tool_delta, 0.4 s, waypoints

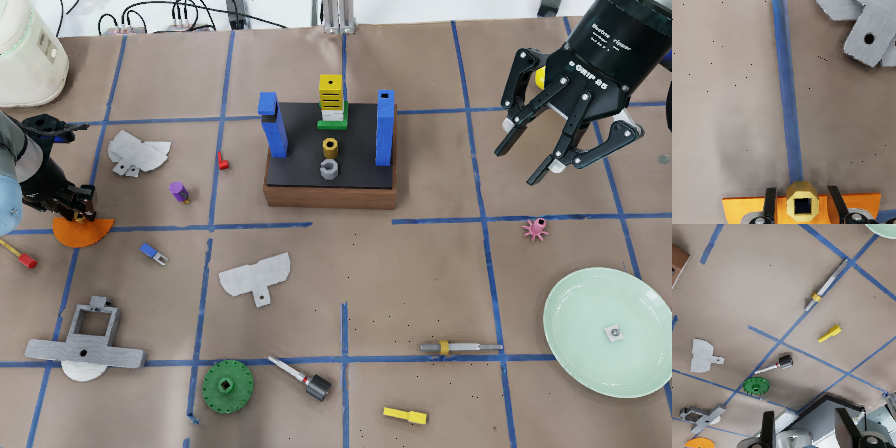R 171 451 279, -42 84 -35, 61 -2 -79, 43. L -506 783 396, 0 100 1, 100 0 -6, 37. Camera 802, -5 91 42, 100 5 0

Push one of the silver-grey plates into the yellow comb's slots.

R500500500500500500501 L506505461500500497499
